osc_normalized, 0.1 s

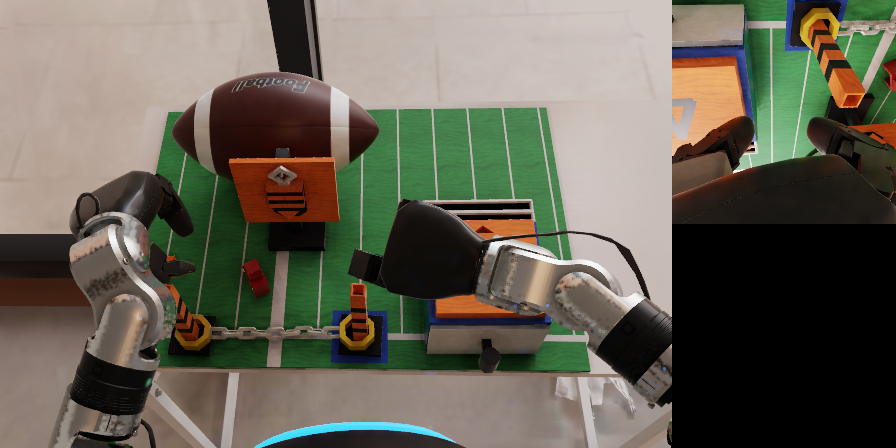R 324 -52 136, 42 10 -90, 1 99 12, 41, tips -14 58 130, -15 108 127, -48 44 59. L 350 178 153, -2 -37 -93, 99 14 -7, 37, tips 11 63 125, 11 109 132, 47 44 55. Camera 3 -6 757, 52 3 -85, -3 -100 -5

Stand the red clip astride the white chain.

[-0.057, -0.030, -0.007, 0.008, -0.073, 0.004, 0.03, 0.000, 0.000, 0.000, 0.000, 0.000, 0.000, 0.000, 0.000, 0.000, 0.041, -0.060, -0.064, 0.037, -0.008, 0.054, 0.09, 0.000, 0.000, 0.000, 0.000, 0.000, 0.000, 0.000, 0.000, 0.000]
